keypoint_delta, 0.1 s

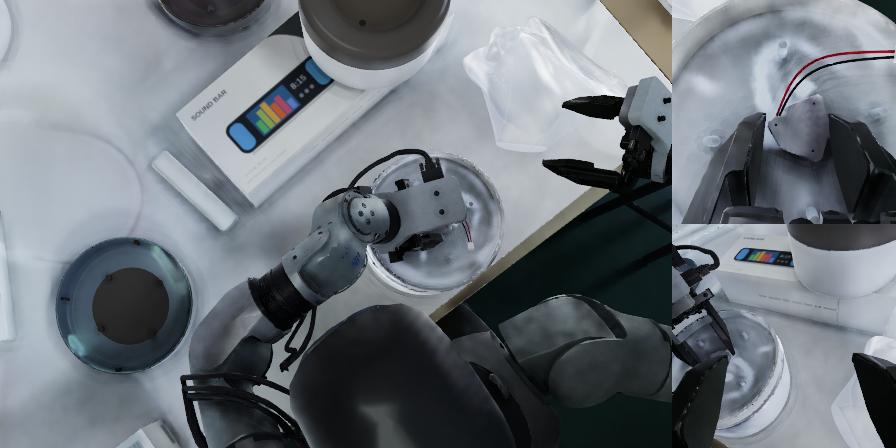R 239 758 214, -86 43 28, 39 19 90, 67. L 116 877 142, 63 76 13, 22 -2 -98, 36. Camera 987, 0 99 16, 100 0 0

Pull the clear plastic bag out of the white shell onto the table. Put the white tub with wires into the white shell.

R500500500502501504498499496 L499508500495502522504501481
